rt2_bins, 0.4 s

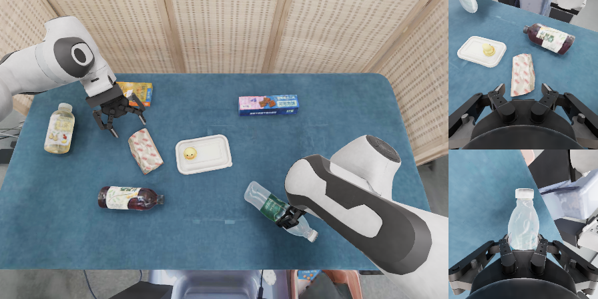R 364 -168 81, -31 30 -90, -77 47 43, 55. L 578 340 69, -46 -34 -82, -60 80 -1, 85. Camera 287 1 760, 35 3 -94, 12 -99 1

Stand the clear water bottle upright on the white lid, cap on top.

0 144 146 137 128 170 87 211 129 129 152 128 128 128 0
